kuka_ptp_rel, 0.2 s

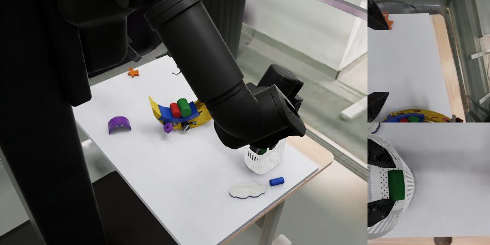R joints -16 -40 46 -89 30 30 62, 366 -234 34, 0 13 -99, 100 1 1, 61. L joints 35 86 -28 -135 69 4 39, 244 267 177, 55 -15 -82, -26 -97 0, 108. Camera -320 -720 898, 45 58 -68, 79 -61 0

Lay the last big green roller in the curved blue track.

R: PTP_REL {A1 -0.10, A2 0.15, A3 0.06, A4 0.34, A5 0.01, A6 -0.14, A7 -0.17}
R: GRIP(61.9)
L: GRIP(107.9)
